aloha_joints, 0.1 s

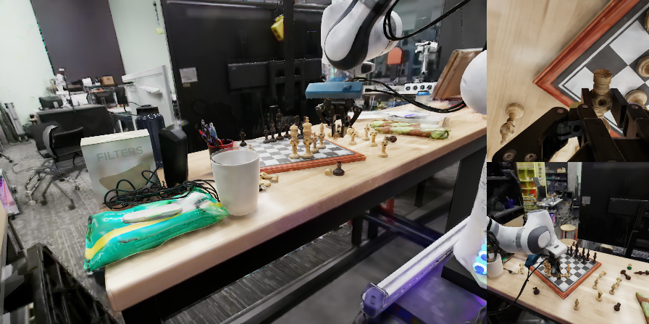R joints -23 -24 22 -158 -4 143 68, 400 -45 89, 10 -18 -98, 93 38 2, 25. Camera -73 577 266, 82 -48 -32, -53 -85 -8
[-0.404, -0.427, 0.392, -2.762, -0.063, 2.494, 1.195, 0.28]

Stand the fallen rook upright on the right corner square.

[-0.355, -0.347, 0.236, -2.645, 0.132, 2.328, 1.003, 0.01]
